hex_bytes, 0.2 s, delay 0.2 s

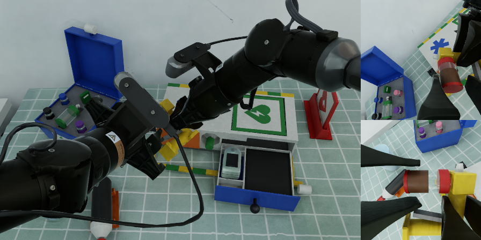R -24 399 356, -65 74 16, 53 28 80, 20. L -74 376 326, 28 55 79, 67 48 -57, 41. Camera 557, -3 75 66, 100 4 0

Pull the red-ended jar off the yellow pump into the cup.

800800800800800800FFF7FF8037FD800800800945
